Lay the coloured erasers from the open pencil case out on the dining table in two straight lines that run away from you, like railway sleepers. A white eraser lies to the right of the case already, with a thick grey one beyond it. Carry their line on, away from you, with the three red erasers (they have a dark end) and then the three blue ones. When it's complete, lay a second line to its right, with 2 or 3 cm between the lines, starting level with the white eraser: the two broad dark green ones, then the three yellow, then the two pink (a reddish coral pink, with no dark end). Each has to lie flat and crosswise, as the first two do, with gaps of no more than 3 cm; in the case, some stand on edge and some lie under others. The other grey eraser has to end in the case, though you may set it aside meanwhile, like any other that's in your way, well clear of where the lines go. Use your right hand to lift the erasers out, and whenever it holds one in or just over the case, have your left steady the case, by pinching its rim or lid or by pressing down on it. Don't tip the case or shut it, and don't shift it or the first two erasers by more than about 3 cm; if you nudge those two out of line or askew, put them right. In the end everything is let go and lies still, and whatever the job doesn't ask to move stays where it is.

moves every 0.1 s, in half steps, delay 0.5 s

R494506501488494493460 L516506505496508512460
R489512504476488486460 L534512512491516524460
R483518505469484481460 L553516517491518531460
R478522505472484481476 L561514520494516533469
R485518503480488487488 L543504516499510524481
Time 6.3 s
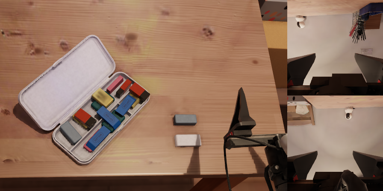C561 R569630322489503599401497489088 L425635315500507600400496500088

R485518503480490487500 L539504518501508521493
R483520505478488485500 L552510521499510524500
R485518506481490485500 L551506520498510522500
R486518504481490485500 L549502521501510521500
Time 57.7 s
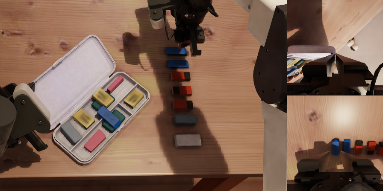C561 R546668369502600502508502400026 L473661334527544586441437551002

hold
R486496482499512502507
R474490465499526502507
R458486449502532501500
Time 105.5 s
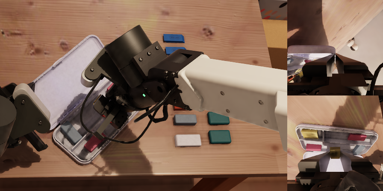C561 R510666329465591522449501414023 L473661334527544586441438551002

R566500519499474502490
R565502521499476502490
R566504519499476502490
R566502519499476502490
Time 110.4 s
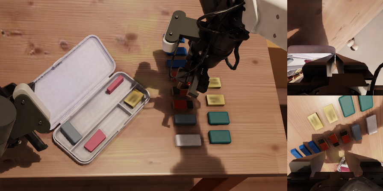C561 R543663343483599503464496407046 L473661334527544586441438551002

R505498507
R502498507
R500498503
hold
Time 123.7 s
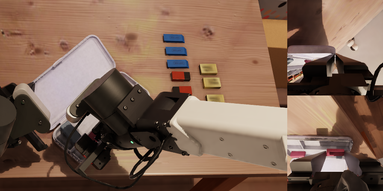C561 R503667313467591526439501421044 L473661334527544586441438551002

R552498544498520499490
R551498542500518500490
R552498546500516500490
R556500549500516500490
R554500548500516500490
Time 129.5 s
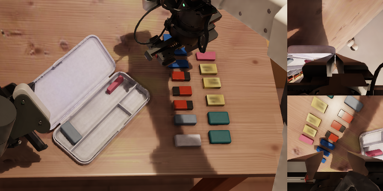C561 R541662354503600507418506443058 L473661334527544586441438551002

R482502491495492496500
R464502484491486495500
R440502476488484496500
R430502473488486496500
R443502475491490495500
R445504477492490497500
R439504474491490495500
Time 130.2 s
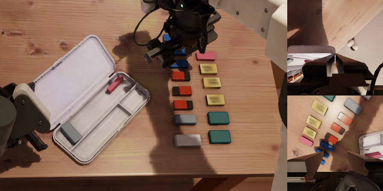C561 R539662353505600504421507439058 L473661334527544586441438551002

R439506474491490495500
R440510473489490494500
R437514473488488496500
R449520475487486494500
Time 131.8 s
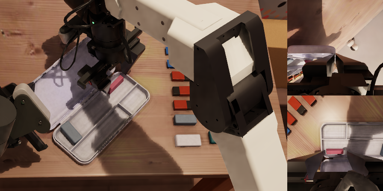C561 R512672343515598490437502422058 L473661334527544586441438551002

R495480496499500502494
R497462495499500502504
R498450493
R497462495
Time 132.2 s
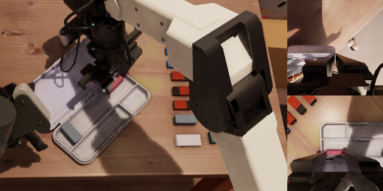C561 R512672343515598490438502422043 L473661334527544586441438551002

R498482493
R498496493
R497498495
R495498493
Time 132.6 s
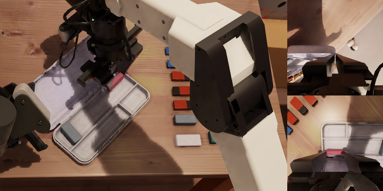C561 R512666343515598490438502422043 L473661334527544586441438551002

R495498493
R497498495
hold
hold
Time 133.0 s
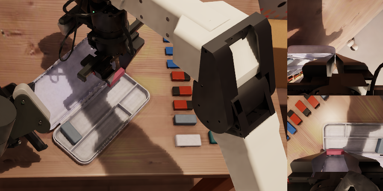C561 R512665343515598490438502422043 L473661334527544586441438551002

hold
hold
hold
R511496509512510507500
R525492517524518514500
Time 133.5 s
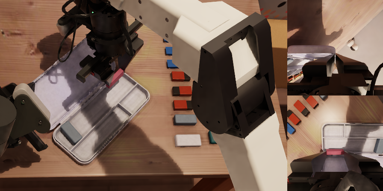C561 R511665343515598489438501422043 L473661334527544586441438551002

R542490541535526517500
R553494555538528520500
R564500558538528517500
R563500560536526516500
R540498547527518511500
R541498545527516511500
R552500546530520514500
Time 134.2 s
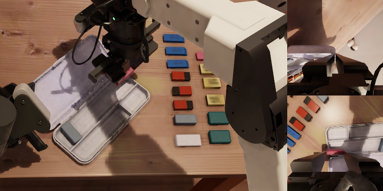C561 R521664346504600505427506432043 L473661334527544586441438551002

R545498543526518513500
R544496547529518512500
R548498548530520514500
R543498542524516511500
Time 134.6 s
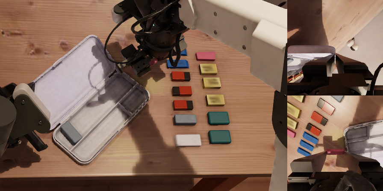C561 R530665352498598520418510443043 L473661334527544586441438551002

R544496545527518514500
R551498548532520515500
R545496543527518511500
R545496546529518512500
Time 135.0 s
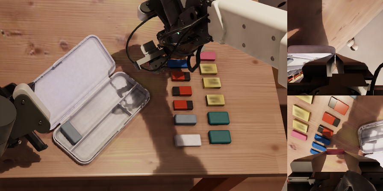C561 R539666357495594533412512453043 L473661334527544586441438551002

R551500548532520515500
R546498542526516513500
R541498542529518512500
R542506543533520516500
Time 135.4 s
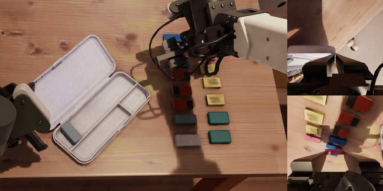C561 R548667363493588546407511465043 L473661334527544586441438551002

R543512539538526517500
R531510535539526518500
R515508527529518512500
R511508521518510506500
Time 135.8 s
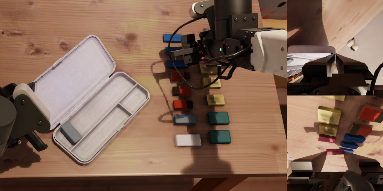C561 R557669369492579561403507478043 L473661334527544586441438551002

R508504516510506500500
R505506509506504499500
R507500508506504499514
R506498505504504501512
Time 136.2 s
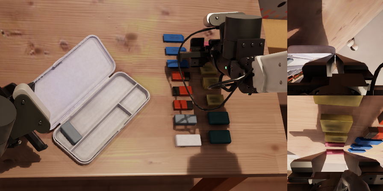C561 R561674372494568573401501490043 L473661334527544586441438551002

R506488505503502500507
R505476507
R505458507
R505444507
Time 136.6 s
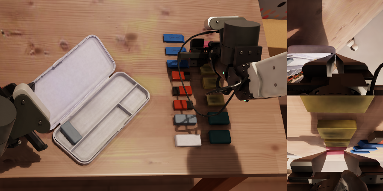C561 R561675374494566575400501491050 L473661334527544586441438551002

R505460507
R505484504
R506498502
R505496504
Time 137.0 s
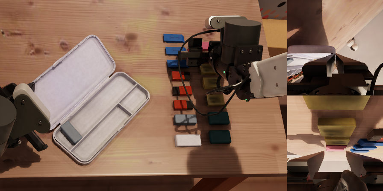C561 R561671374494566575400501491054 L473661334527544586441438551002

R506496505
R505494507
R503496505
R502496504
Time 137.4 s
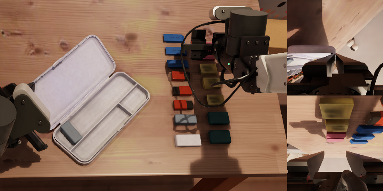C561 R561668374494566575400501491054 L473661334527544586441438551002

R503498502
hold
hold
hold
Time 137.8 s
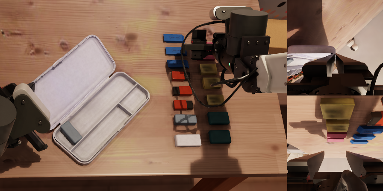C561 R562667374494566575400501492054 L473661334527544586441438551002

hold
R520488490493502499534 L500500500500500500528
R539474483486502499534 L500500500500500500528
R554464477478500498521 L500494497501500498530
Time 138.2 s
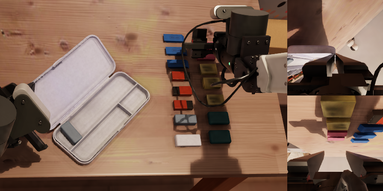C561 R562667374495565576400501492054 L473661334527544586441438551002

R555464469476496499500 L501488496502500497514
R546474468476496499500 L501488496502500497506
R543476468474496500500 L496482482502500497540
R546470468474496500500 L492476468502500497540
R545470469477496500500 L491476470502498497534
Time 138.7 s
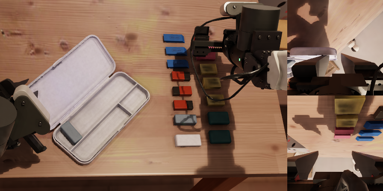C561 R571661372498571571400502495087 L472662333526546585442437552036

R542472469477496500500 L489474463501498498515
R538474469479496501500 L487472459501498498506
R535474472480496502500 L485474460
R522482479486496502500 L488482470
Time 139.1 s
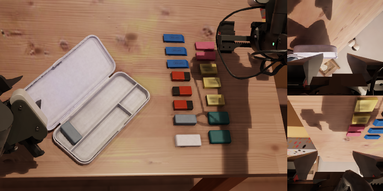C561 R580656368498579561400502495087 L472659330528545585442438552072

R514486483489496501500 L489484476
R512488484489496501500 L490484480
R513488487490498503500 L492484481
R509492489492498504500 L494486485
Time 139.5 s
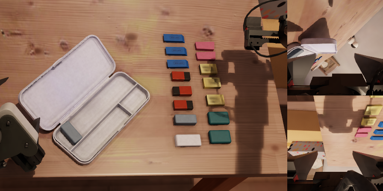C561 R589650364499586551400502495087 L470655322529545585442437552087

R505494491493498502500 L494486488
R505492491493498502500 L495486491
R506490492493498502500 L495486491
R507492491493498502500 L495486491
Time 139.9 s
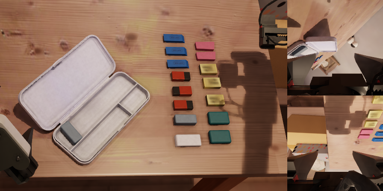C561 R593647361500589546400502495087 L468653317528545585443437552087

R502496491 L497488495
R497498495 L498492499
R494498498 L499492502
R494498501 L500490503
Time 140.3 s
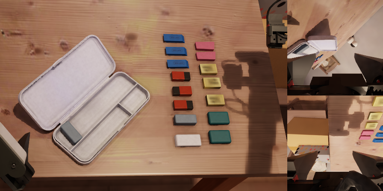C561 R595646360500590543400502495087 L468652315528545585443437552087

R496498499 L500490503
R494498498 L500490503
R496498499 L500492503
L500494503
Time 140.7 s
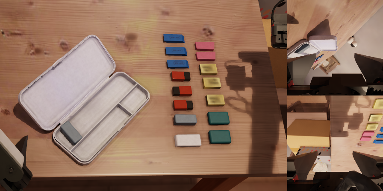C561 R596646360500591541400502495087 L467651314528545585443437553087

L502494501
L502496501
hold
hold
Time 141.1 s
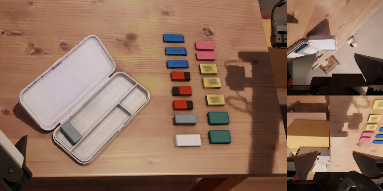C561 R595645360498591541400501494087 L467651314527545585442437552087

hold
hold
hold
hold
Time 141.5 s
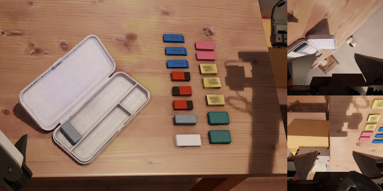C561 R595645360498591541400501494087 L467650314527544585441437551087

hold
hold
hold
hold
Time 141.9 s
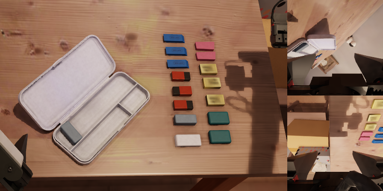C561 R595645360498591541400501494087 L467650314527544585441437551087

hold
hold
